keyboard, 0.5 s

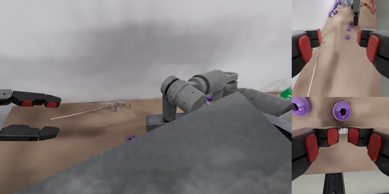R 105 758 167, 9 98 -18, 100 -8 3, 3. L -343 470 222, 76 61 21, 24 4 -97, 106. Base. Head -25 55. Camera 778, -1 84 55, 100 1 0

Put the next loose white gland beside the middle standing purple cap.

R> d5 r2 w1 l1 z97 L> x1 B 0 0 -0.1
